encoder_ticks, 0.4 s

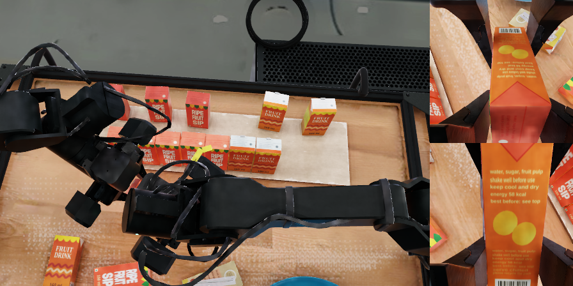R joints 2 127 115 -55 20 24, 38 57 140, 32 38 -87, 88 -46 12, 29. L joints 21 83 59 -32 25 43, 59 102 162, -22 -62 -75, -88 46 -12, 29. Camera -160 -30 848, 42 2 -91, 8 -100 1
2075,3491,3354,1423,2274,2319,29,2283,2989,2714,1684,2333,2534,29

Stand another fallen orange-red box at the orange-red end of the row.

2075,3491,3356,1421,2275,2319,54,2283,2989,2714,1684,2333,2534,14
